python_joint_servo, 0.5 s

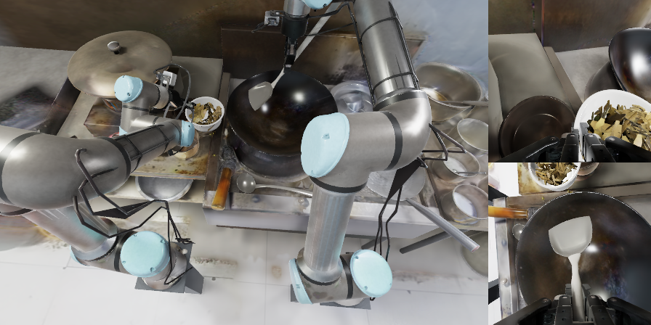R joints 100 -62 47 -66 -89 101, 601 -61 316, -15 -2 -99, 99 -2 -15, 16. L joints 83 -85 127 -169 -110 -173, 563 282 137, 53 -40 -75, -41 -89 19, 5. Camera -122 42 888, 51 2 -86, 8 -100 2
right.servo_j([1.742, -1.081, 0.814, -1.147, -1.560, 1.762])
right.gripper.move(0.016)
left.servo_j([1.456, -1.485, 2.214, -2.951, -1.913, -3.013])
left.gripper.move(0.005)

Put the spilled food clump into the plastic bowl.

right.servo_j([1.356, -1.262, 1.123, -1.315, -1.421, 1.630])
right.gripper.move(0.000)
left.servo_j([1.224, -1.648, 2.169, -2.802, -1.758, -3.207])
left.gripper.move(0.000)
